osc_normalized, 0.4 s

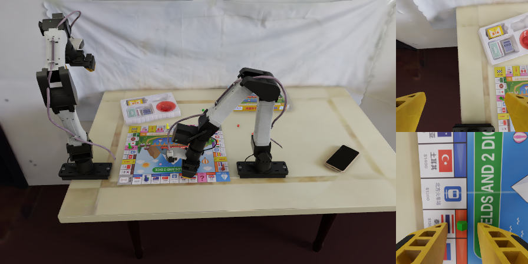R -8 -43 15, -2 34 -94, 100 3 -1, 35. L 270 389 329, 48 -1 -87, -3 -100 0, 94. Camera -917 -80 923, 79 -1 -61, -1 -100 0

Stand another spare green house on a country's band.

[0.000, 0.003, 0.002, 0.000, 0.000, 0.000, 0.25, 0.000, 0.000, 0.000, 0.000, 0.000, 0.000, -1.00]
